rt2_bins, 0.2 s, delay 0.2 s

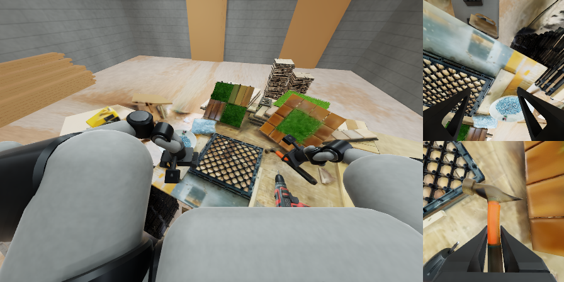R 460 -330 53, 47 19 -86, 50 -86 8, 24. L 346 179 148, 0 0 -100, 2 100 0, 89. Base. Camera 68 62 597, 69 0 -72, 0 -100 0

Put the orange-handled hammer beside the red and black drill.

0 126 128 124 128 129 127 255 128 128 128 128 128 128 2 128 128 128
